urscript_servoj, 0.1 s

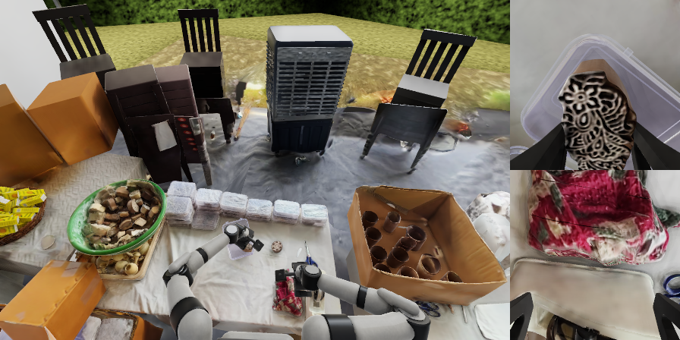R joints -54 72 -75 -142 -6 58 -58, 297 -166 135, -2 2 -100, 100 3 -2, 89. L joints -48 26 -58 -79 -32 8 -74, 512 87 47, 1 -1 -100, -85 53 -1, 43. Camera -74 -3 1226, 69 3 -73, 4 -100 -1
servoj([-0.9443, 1.2572, -1.3045, -2.4854, -0.1081, 1.0077, -1.0209]) # right
rq_move(3) # right
servoj([-0.8351, 0.4572, -1.0177, -1.3740, -0.5652, 0.1421, -1.2999]) # left
rq_move(133) # left

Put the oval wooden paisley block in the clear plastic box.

servoj([-0.9443, 1.2588, -1.3005, -2.4796, -0.1076, 1.0001, -1.0240]) # right
servoj([-0.8219, 0.4381, -1.0121, -1.3405, -0.5803, 0.1004, -1.2926]) # left
rq_move(149) # left
